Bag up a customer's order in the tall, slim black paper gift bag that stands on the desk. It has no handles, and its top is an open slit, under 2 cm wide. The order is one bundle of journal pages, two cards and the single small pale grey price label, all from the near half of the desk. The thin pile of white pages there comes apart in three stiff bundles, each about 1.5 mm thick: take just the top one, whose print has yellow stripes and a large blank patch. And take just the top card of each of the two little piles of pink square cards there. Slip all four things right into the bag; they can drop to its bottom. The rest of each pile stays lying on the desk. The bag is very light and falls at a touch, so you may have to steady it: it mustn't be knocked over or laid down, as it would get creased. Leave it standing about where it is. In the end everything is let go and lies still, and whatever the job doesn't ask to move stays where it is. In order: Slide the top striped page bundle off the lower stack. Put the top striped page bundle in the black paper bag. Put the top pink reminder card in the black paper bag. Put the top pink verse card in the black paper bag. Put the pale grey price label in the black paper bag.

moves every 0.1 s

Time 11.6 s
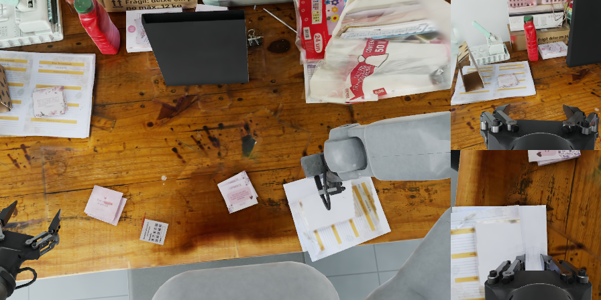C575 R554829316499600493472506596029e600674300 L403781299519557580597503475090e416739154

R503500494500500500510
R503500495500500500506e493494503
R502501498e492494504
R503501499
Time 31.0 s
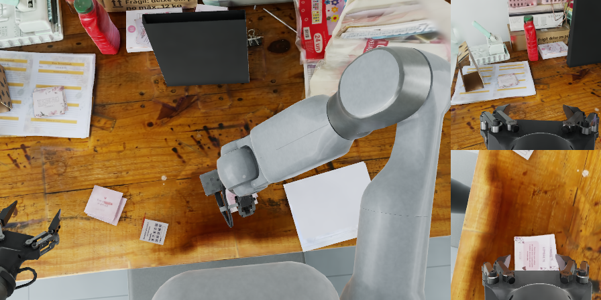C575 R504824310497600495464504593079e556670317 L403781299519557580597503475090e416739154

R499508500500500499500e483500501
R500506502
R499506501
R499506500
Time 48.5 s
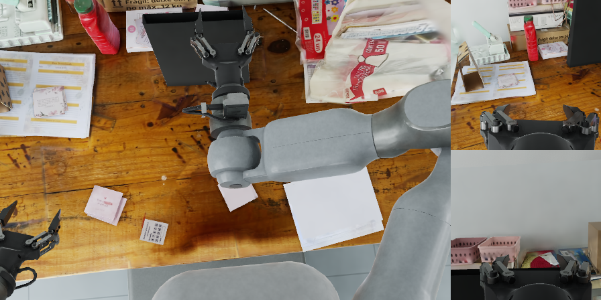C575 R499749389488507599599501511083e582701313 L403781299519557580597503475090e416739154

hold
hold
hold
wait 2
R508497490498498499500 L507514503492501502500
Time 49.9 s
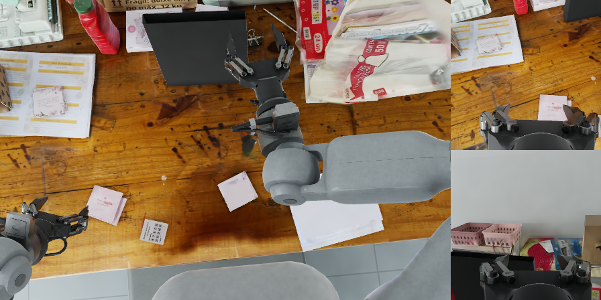C575 R514747377476519595597499524083e608692295 L413799303515584552596501471090e362708195

R533500492497499499500 L508517504490502503500
R533502490497496499500 L511519505487501503500e474421620
R537503491497499499500 L506516507489502505500e489412626
R538502492497499499505e529493453 L504518504487502506500e511436610
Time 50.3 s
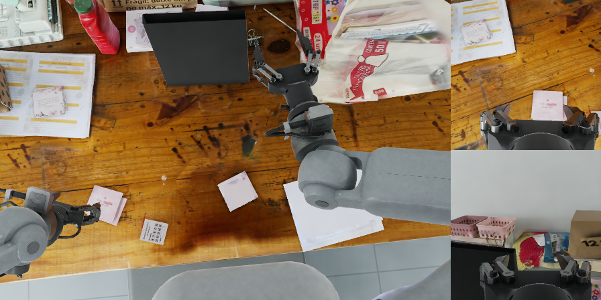C575 R525748373472524593596498529083e621690279 L417806305512592537595499470090e355686233

R536502490496497499505e530495444 L509520503486502505500
R537500492497499500500 L509515507490502504500
R537499492497499500500 L508514507489502503500
R538502490496498499500 L508514506487501503500
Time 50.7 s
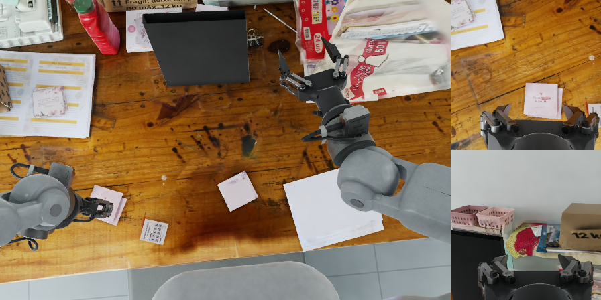C575 R537750369467531589593497536087e631692257 L422812306508598518595498468090e364677261

R537500492497499500500 L507511509490501503500e528490548
R535499493498500501500 L507514507491501503495e529494543
R532499494498499501500 L505517505492501503495
R530499496498500500500 L504516505494501502500
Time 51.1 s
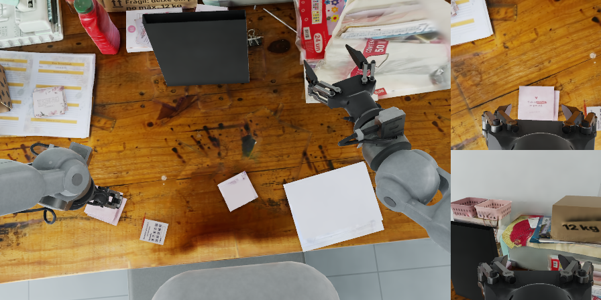C575 R549751366464535586592498539087e634699236 L425818308505600505594497467086e374676278

R526498497499500500500 L503513504495501502500
R514497498e498515477 L502508503497500501500e518495519
R509498501e498510489 L501508502e516494516
R501497501 L497509501
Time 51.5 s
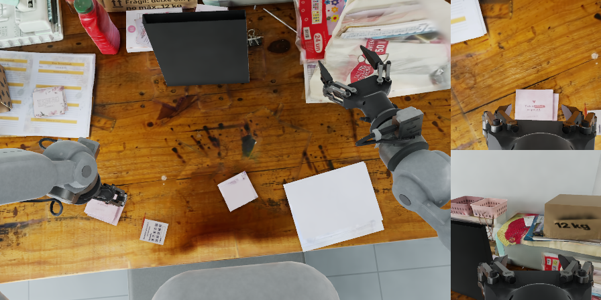C575 R554751365464536586592498539087e634704228 L426822309504600502594497467085e380676284

L498510500
L499509499499500500500
L499507500e511499510
L499506501e512497511
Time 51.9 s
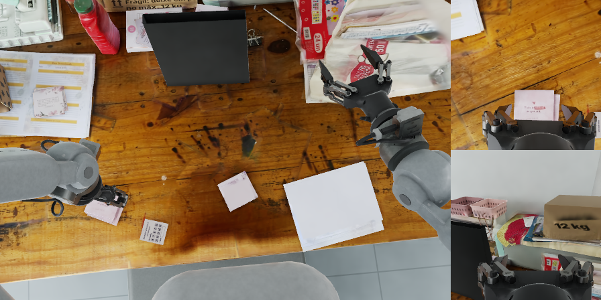C575 R554751365464535586592498539087e634704228 L426825308505600501594496467085e382677287

L498505501499500501500
L499505501
L500506500
L500503500
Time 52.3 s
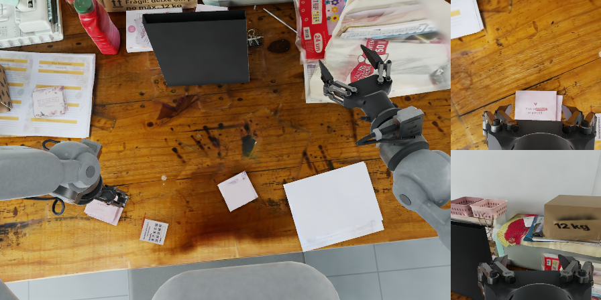C575 R554751365464535586592499539087e634704228 L426827309503600500594497467085e385677289

L501501501e504498503
Le504498503
hold
hold
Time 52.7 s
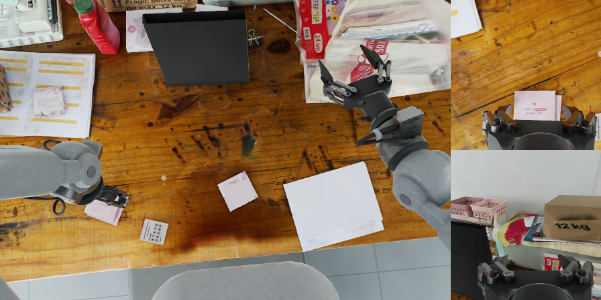C575 R554751365464535586592499539087e634704228 L426827308504600500594496467085e385677290

hold
hold
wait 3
L498502500
L497504499500501500500
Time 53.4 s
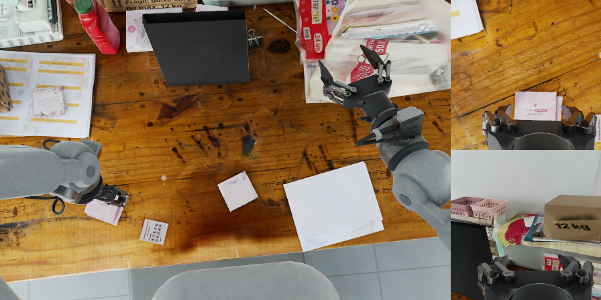C575 R554751365464535586592499539087e634704228 L426827309504600500594496467085e385677290

L498504499
L499504497
L500504498e507499505
L500503498e508498506
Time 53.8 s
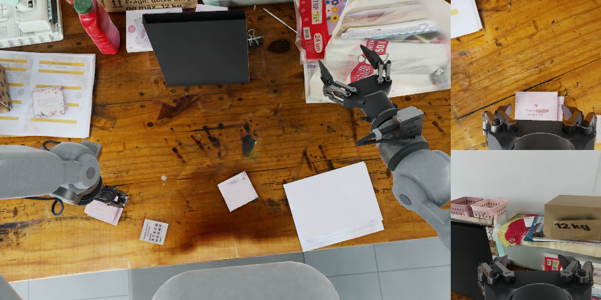C575 R554751365464535586592499539087e634704228 L425829309504600500594496466085e386677291

hold
L499500501500500500488
L500501500500500500488
L500500500500501500492
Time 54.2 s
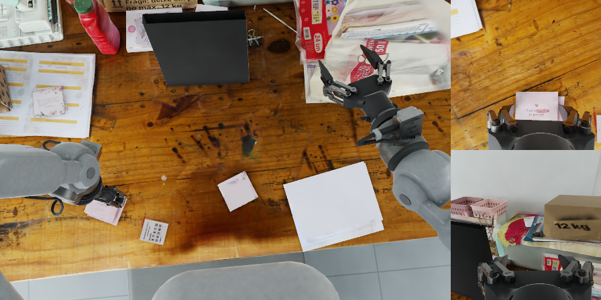C575 R554751365464535586592499539087e634704228 L425829309504600500594496466075e387677291

hold
hold
hold
hold
L500500499500500500489
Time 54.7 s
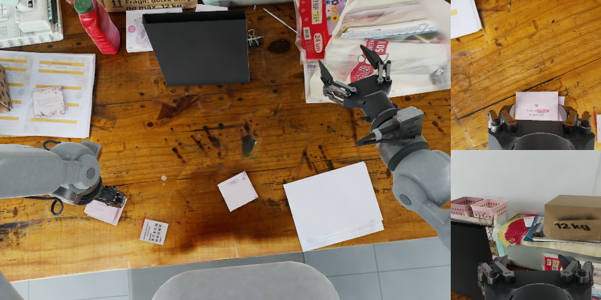C575 R554751365464535586592499539087e634704228 L425829309504600500594496466072e387677291

L500500500500500500489
L500500500500500500492
L500500500500500500494
L500500500500500500494
L500500500500500500494
L500500500500500500504
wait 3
L500488500501500500500
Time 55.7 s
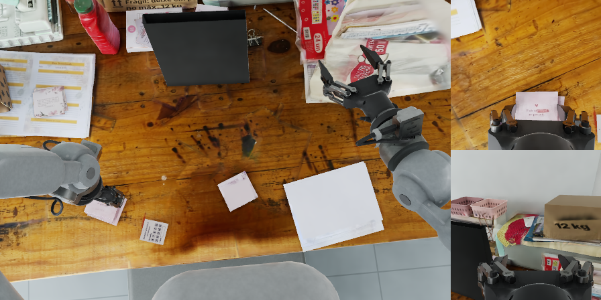C575 R554751365464535586592499539087e634704228 L425828309504600500594497466069e387675290

L500475500503499500500
L507463509509498499500
L515457517514497498500
L523456523516497497500
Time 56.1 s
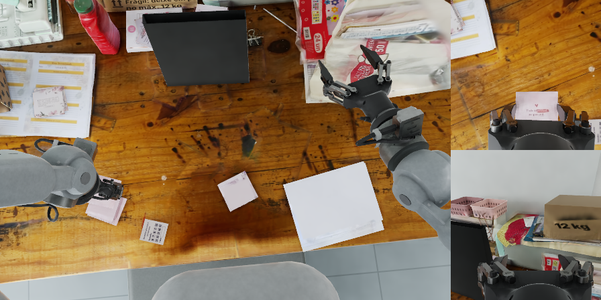C575 R554751365464535586592499539087e634704228 L428813315504599516595501469069e383666284

L527458526517498496500
L528459528517498497500e491490486
L527459529516497497500
L529458530517497496500
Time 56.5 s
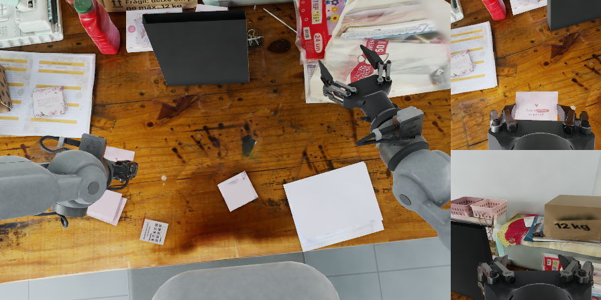C575 R554751365464535586592499539087e634704228 L438796327507591540596505474069e381662279

L527458530517497497500
L527459529516498497500
L527459530517498497500
L526459530517498498500
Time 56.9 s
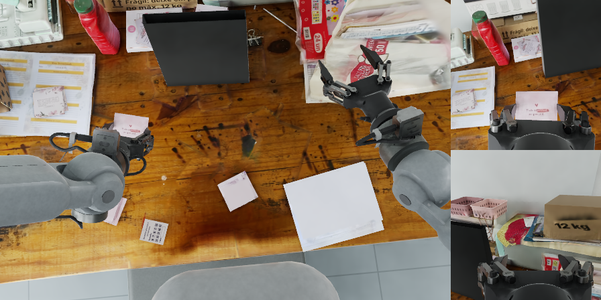C575 R554751365464535586592499539087e634704228 L447781339507580559598507479069e382659279

L526460529516498498500e509501509
L526460531516498497500e509502510
L526462529516498497500
L525461531516498497500
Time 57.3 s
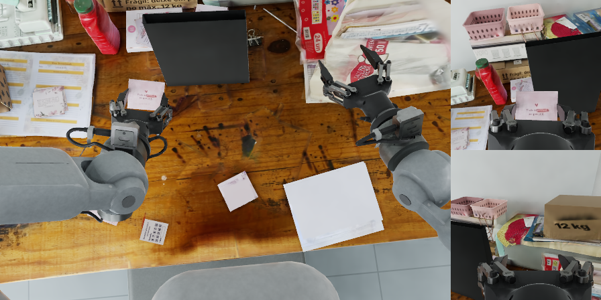C575 R554751365464535586592499539087e634704228 L458761353507561579598508485069e389658285

L525461532516497497500
L522463532516497498500
L522466531516497498500
L517472532516497497500e519511519
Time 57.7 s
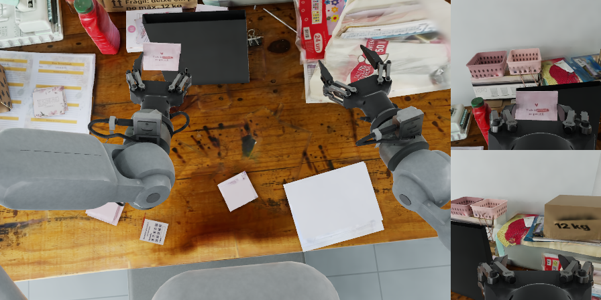C575 R554751365464535586592499539087e634704228 L467746366505539592599508491069e399657292

L515478533516497497500e516518519
L506489531514496497500
L504496527512498498500
L498500522509498499500e502526512
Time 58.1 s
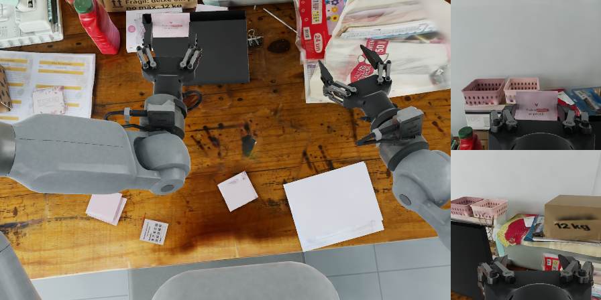C575 R554751365464535586592499539087e634704228 L471740378504519598600506495069e405663298

L498501513505498499500e492527506
L497503511504497499500
L500501512505498499500
L499502511505499499500e494524504
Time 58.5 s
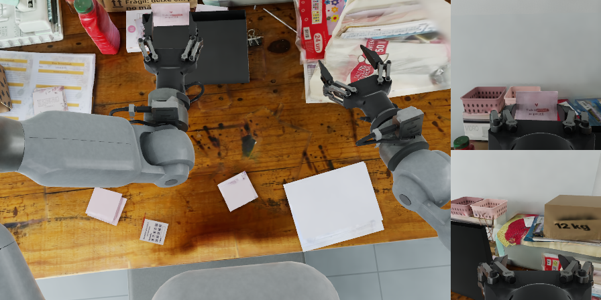C575 R554751365464535586592499539087e634704228 L471740382502512599600506497069e405671301

L497502509504499499500e488528501
L496504507502498499500
L499501507502499499500
L500501506503499499500e493520500
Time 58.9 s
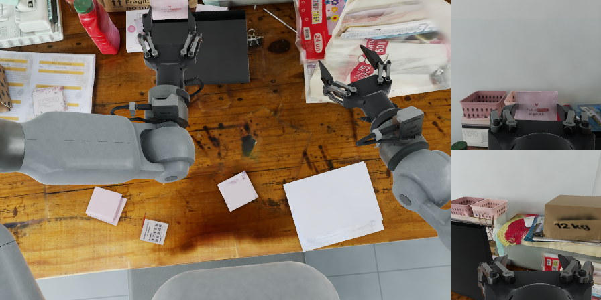C575 R554751365464535586592499539087e634704228 L470740385501507600600505498069e402678301

L500501506e490525499
L497504506501499499500
L498500505
L498501502e496511499
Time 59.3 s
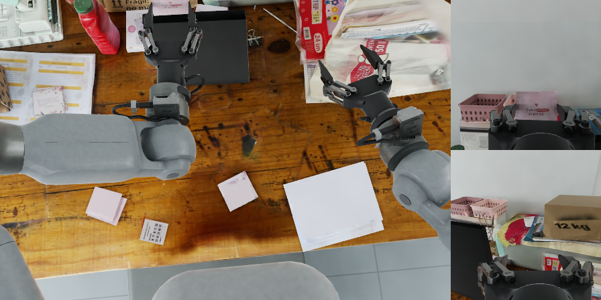C575 R554751365464535586592499539087e634704228 L470740387501505600600505499069e400684301

Le496510499
L499502500
hold
hold
L500504501
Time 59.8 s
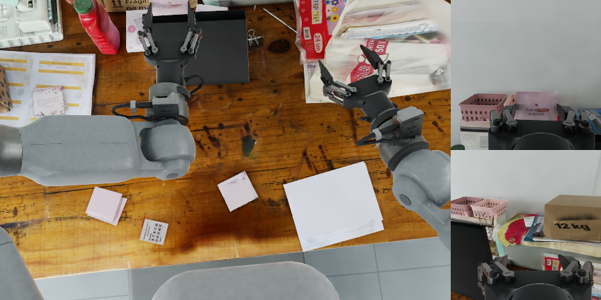C575 R554751365464535586592499539087e634704228 L470741387501505600600505499069e399686301

L500506502501499499500
L500512501e497521500
L500516500e494526498
L497515499
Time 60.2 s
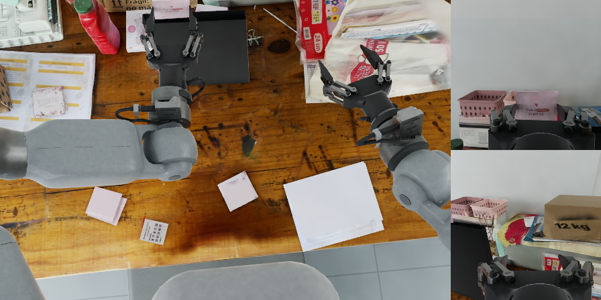C575 R554751365464535586592499539087e634704228 L470745387500504600600504499069e398693301

L499509500
L499508500
L499509500e495516497
L499508499e494517496
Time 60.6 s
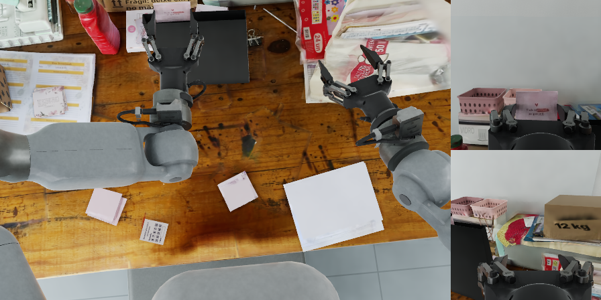C575 R554751365464535586592499539087e634704228 L470748387500504600600504500069e398697300

L498507500
L500505500
L500505500
L500506500
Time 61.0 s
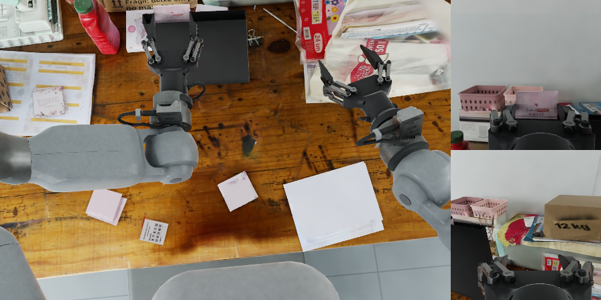C575 R554751365464535586592499539087e634704228 L470750387500504600600504500069e398699300

L499504500500500500514
L500502500500500501514
L500500500500500500510
L500500499e497504498
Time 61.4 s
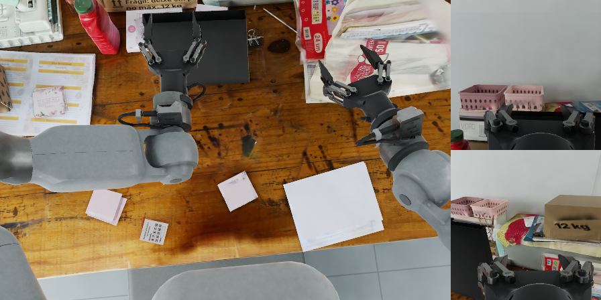C575 R554751365464535586592499539087e634704228 L470751387500504600600504500082e398700300

hold
hold
hold
hold
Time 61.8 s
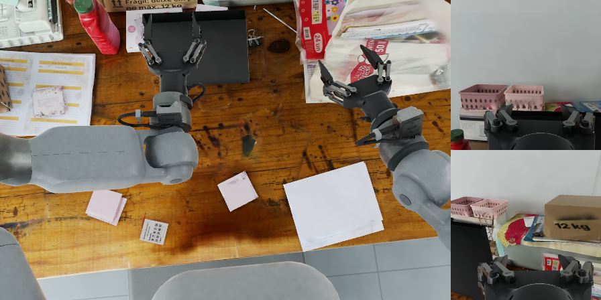C575 R554751365464535586592499539087e634704228 L470751387500504600600504500082e397700299

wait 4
L500499485495501501500
L500497471491501501500
L502492465491502500500
L503493475494502500500
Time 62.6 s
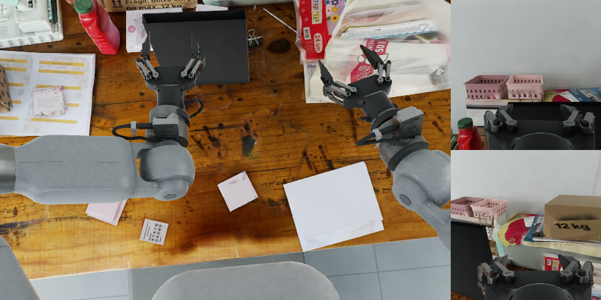C575 R554751365464535586592499539087e634704228 L470751377501515599600505498082e393697297

L500504476492502501500
L497515473487502501500
L498514475488502501500
L498513477491502501500
